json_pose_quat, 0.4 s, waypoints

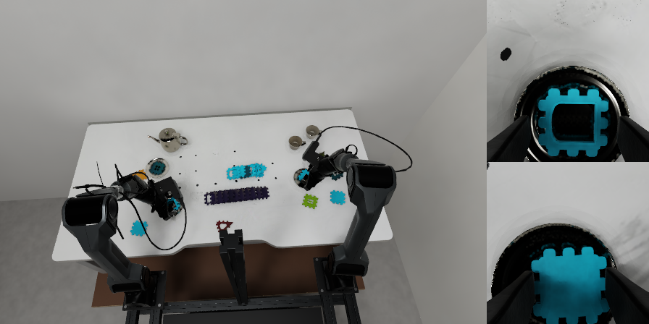R 364 -280 20, 29 32 -90, 78 -63 2, 52. L 283 249 26, 13 -26 -96, -90 -43 0, 67. Camera -161 -19 1024, 52 -1 -86, -7 -100 -2
{"right": {"position": [0.364, -0.280, 0.020], "rotation": [0.086, -0.879, -0.422, -0.205], "gripper": 0.052}, "left": {"position": [0.283, 0.249, 0.026], "rotation": [0.079, 0.835, -0.529, 0.125], "gripper": 0.067}}

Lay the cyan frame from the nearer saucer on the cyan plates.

{"right": {"position": [0.359, -0.279, 0.047], "rotation": [0.093, -0.881, -0.421, -0.196], "gripper": 0.044}, "left": {"position": [0.284, 0.248, 0.016], "rotation": [0.081, 0.832, -0.534, 0.126], "gripper": 0.068}}
